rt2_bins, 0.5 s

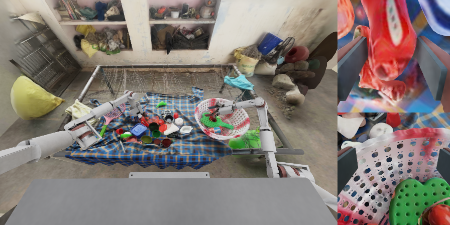R 651 -289 159, 34 62 -70, 88 -48 0, 72. L 681 230 -3, -3 -16 -99, -51 85 -12, 47. Base. Camera 117 2 839, 61 0 -79, 0 -100 0

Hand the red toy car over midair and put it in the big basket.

0 116 170 164 120 131 169 60 126 131 164 128 132 135 253 128 128 128
